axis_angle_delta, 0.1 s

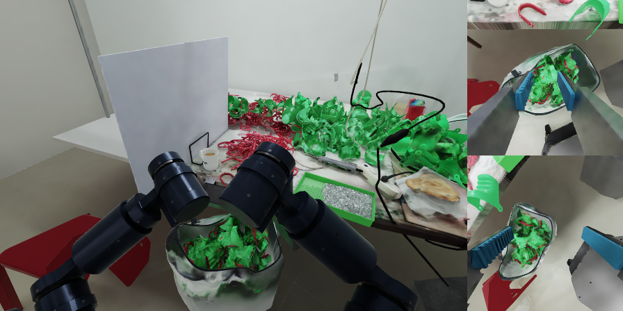R 527 -125 97, 36 -21 -91, -87 -43 -24, 91. L 634 54 79, 54 -21 -82, -36 -93 1, 33. Base. Camera 140 2 557, 85 -1 -53, -2 -100 -1

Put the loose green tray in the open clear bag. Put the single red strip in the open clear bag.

right position: 0.0 0.0 0.0; gripper: 9.2
left position: 0.0 0.0 0.0; rotation: -0.42 0.57 0.70 0.1; gripper: 3.2
base: 1.0 0.0 0.0
